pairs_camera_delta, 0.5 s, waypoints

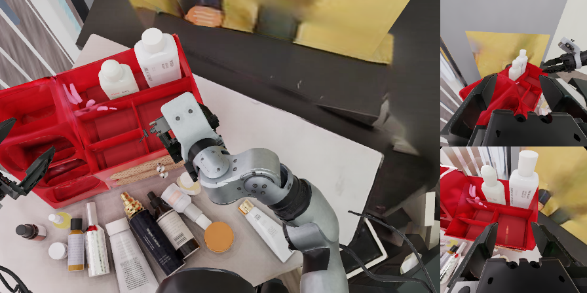R -68 -51 746, -42 -56 72, 86 -49 13, 55. L -275 -11 663, 59 -76 28, 81 56 -17, 71. Camera 952, 0 -26 -97

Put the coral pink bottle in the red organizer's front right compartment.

R: position x=+2 y=+2 z=-2 rotation rx=-0.3 ry=-0.3 rz=-0.3 grip=+1 | L: position x=+0 y=+0 z=-1 rotation rx=-0.1 ry=+0.0 rz=-0.4 grip=+1
